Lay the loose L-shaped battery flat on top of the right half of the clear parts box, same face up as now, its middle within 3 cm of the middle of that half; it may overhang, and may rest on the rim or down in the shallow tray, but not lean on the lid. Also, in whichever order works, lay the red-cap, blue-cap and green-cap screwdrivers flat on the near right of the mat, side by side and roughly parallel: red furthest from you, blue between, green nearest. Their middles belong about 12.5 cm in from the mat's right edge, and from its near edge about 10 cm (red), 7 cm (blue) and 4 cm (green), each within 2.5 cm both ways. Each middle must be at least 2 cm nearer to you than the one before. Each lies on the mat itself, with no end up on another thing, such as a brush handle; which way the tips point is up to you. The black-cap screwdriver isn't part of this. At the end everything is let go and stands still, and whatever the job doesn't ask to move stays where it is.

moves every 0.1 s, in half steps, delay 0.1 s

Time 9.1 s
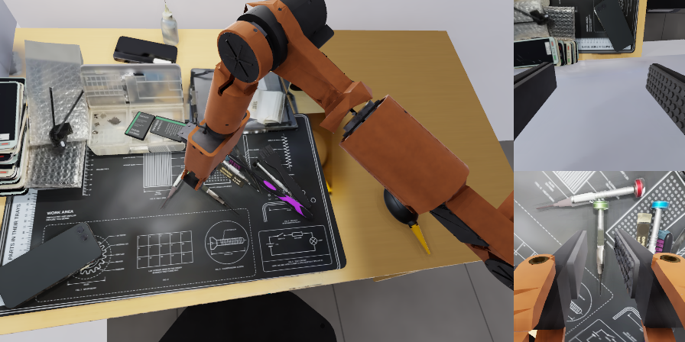C564 R502639308487599507559502581024e577566261 L427570284502600497510497401073e462551269

R496522503502502498500
R493546505504504498500
R494544503
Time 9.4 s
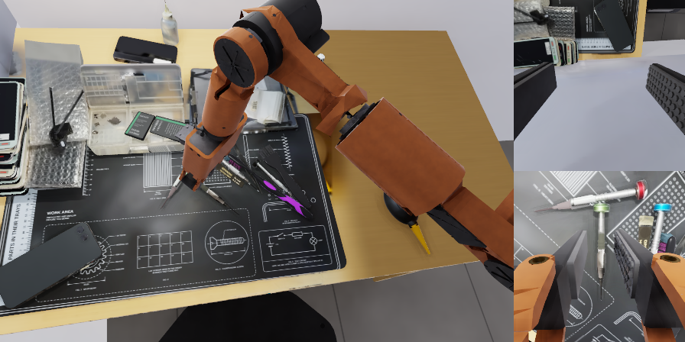C564 R501642308487599508560501580024e577566261 L427570284502600497510497401073e462551269

R494536501
R496526502
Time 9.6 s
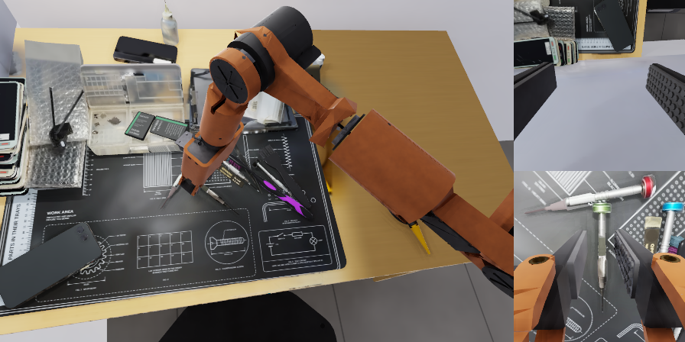C564 R500647308487599509560500580024e576566260 L427570284502600497510497401073e462551269

R498522502
R498512502500502500495e503494512
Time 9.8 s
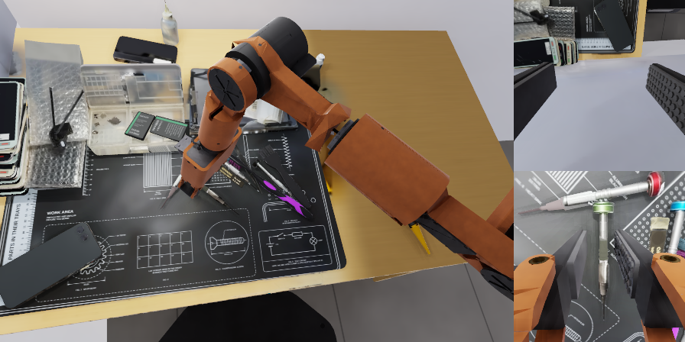C564 R500650308488599509560500580024e576565260 L427570284502600497510497401073e462551269

R498504502500500500495e505496513
R500500502500498500491
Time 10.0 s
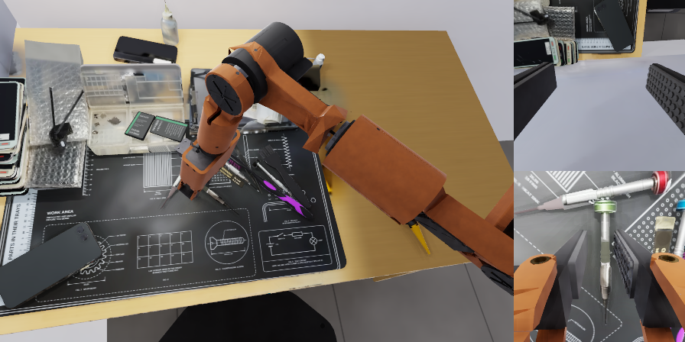C564 R500651308488599509561500580021e576565261 L427570284502600497510497401073e462551269

R500500500500500500491
R500500500500500500492
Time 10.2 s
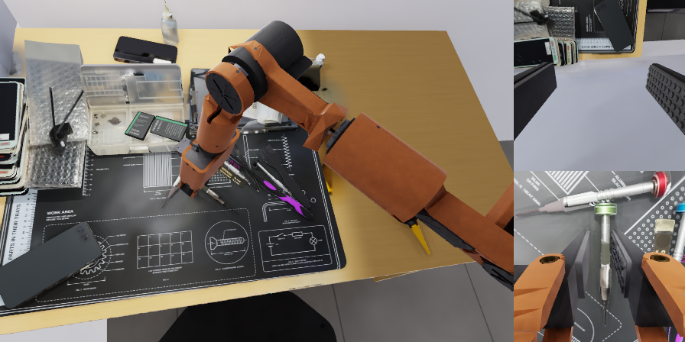C564 R500651308487599509560501580015e576565261 L427570284502600497510497401073e462551269

R500500500500500500494
R500500500500500500495
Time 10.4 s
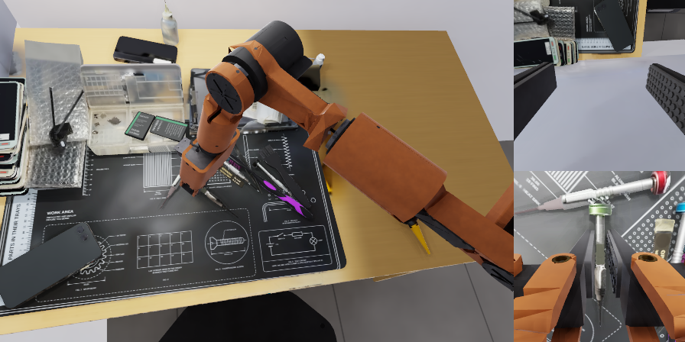C564 R500651308487599509560501580009e576565261 L427570284502600497510497401073e462551269

R500500500500500500495
R500500500500500500495
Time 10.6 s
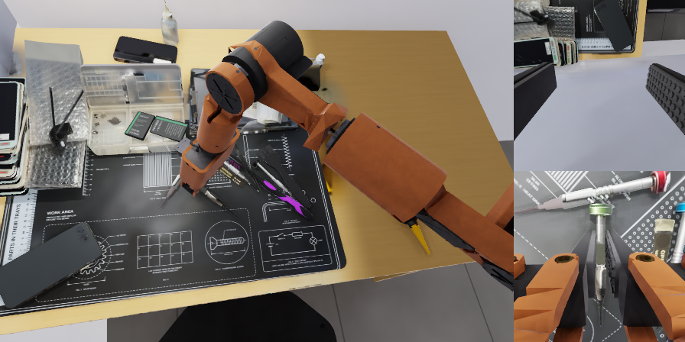C564 R500651308487599509560501580008e576565261 L427570284502600497510497401073e462551269

R500500500500500500495
R509476493500500500505
R518454486
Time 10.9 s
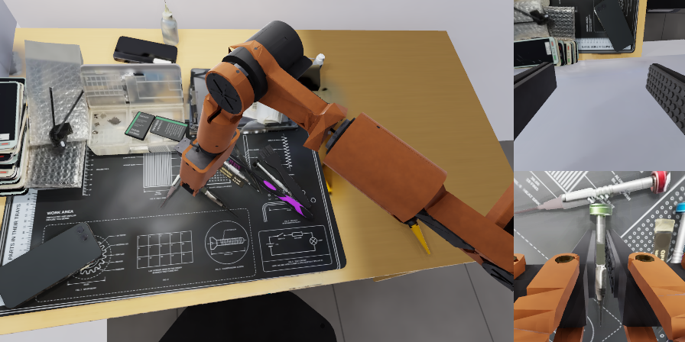C564 R500649308487599509560500580008e577565261 L427570284502600497510497401073e462551269

R518460488
R515470492
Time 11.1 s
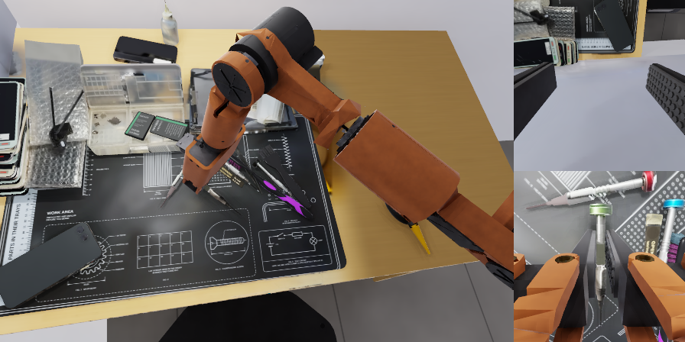C564 R501644307487599509560500580008e579567261 L427570284502600497510497401073e462551269

R507484495
Re507498511
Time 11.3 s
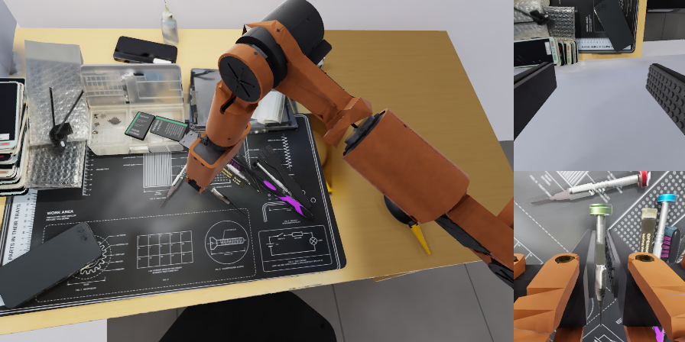C564 R502642306487599509560500580008e580568261 L427570284502600497510497401073e462551269

Re507498511
hold
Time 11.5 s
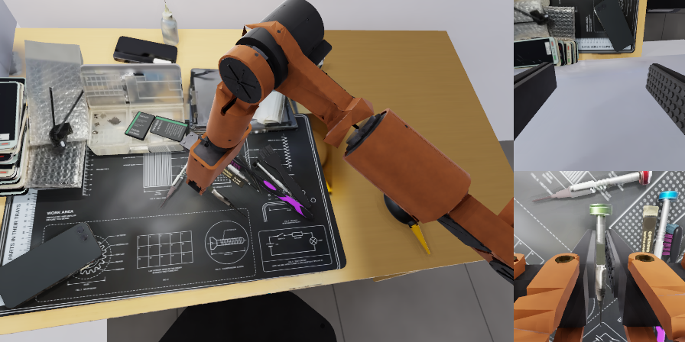C564 R503642306487599509560500580008e581568262 L427570284502600497510497401073e462551269

hold
hold
